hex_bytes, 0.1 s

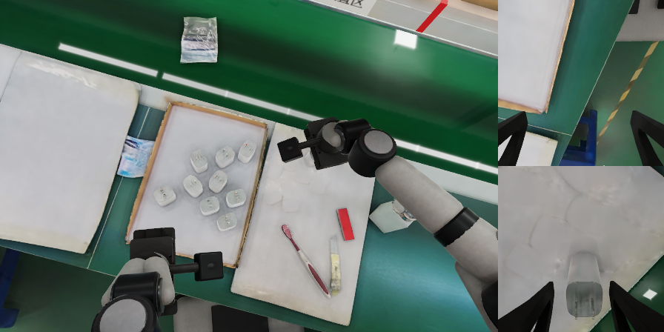R 237 734 244, 0 100 -2, -26 1 97, 48. L -90 647 -12, 0 100 0, 9 0 -100, 89. Camera 796, 10 96 28, 99 -11 0

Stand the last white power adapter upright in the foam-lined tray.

8027FE81E80E8067F7F2580080080080080080002C
